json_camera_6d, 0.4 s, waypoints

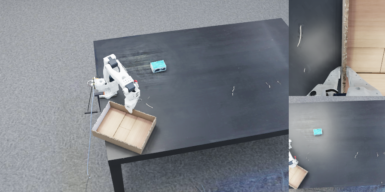R -53 56 1270, -1 60 80, -39 74 -55, 4. Camera 1066, 0 -64 -77
{"arm": {"position": [-0.053, 0.056, 1.270], "rotation": [0.921, 0.316, -0.228, -0.389, 0.738, -0.551], "gripper": 0.004}}

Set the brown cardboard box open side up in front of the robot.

{"arm": {"position": [0.061, -0.027, 1.335], "rotation": [0.775, 0.492, -0.396, -0.632, 0.605, -0.485], "gripper": 0.000}}
